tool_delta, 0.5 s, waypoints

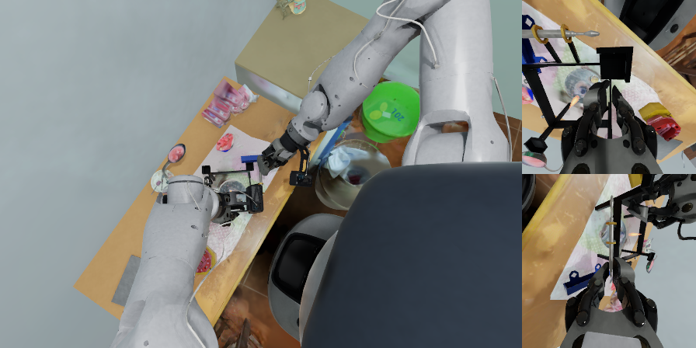R 4 782 205, -60 65 -46, -71 -70 -7, 6. L -75 805 85, 34 94 2, 7 -1 -100, 4. Camera 972, 0 97 24, 100 0 0

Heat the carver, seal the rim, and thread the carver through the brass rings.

R513499506500500500494 L500500500500500500496
